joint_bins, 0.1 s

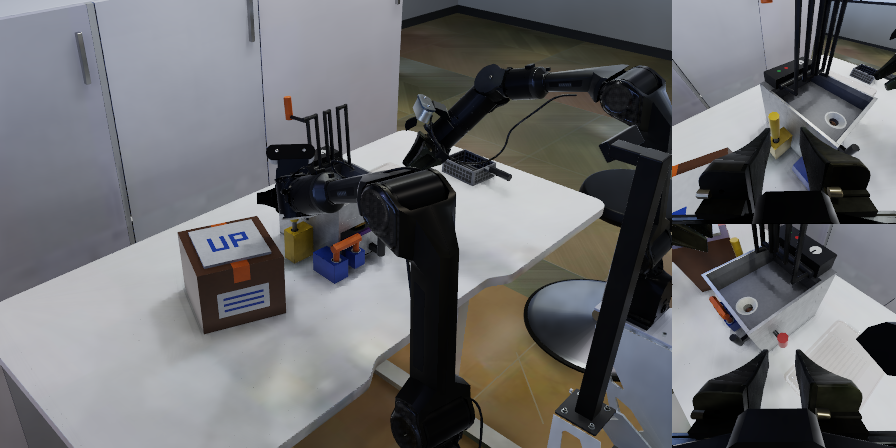R joints 3 99 -78 42 49 -67, 429 -146 156, 44 50 -74, 75 -66 0, 31. L joints -8 100 -69 -82 32 94, 465 108 165, 65 -58 -49, -66 -75 1, 34. Camera -366 801 762, 63 -58 -52, -68 -73 0

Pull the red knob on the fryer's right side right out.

128 128 128 128 128 128 76 128 128 129 125 126 132 89
